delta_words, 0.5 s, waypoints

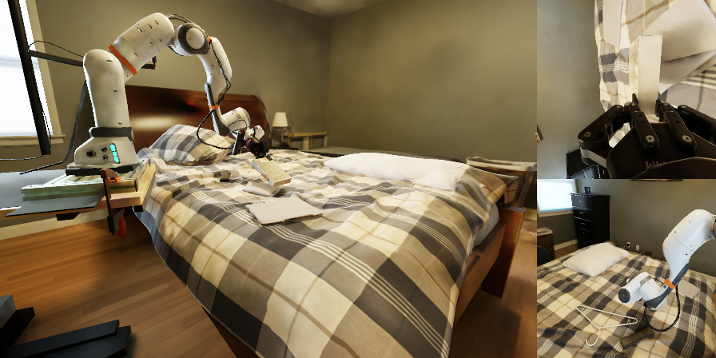R 0 179 1123, 54 49 -68, -28 87 41, 28. Camera 305, 0 23 97, 100 0 0

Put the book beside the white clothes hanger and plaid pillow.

R right 4 up 25 near 1 tipnear 3 ccw 1 close 28
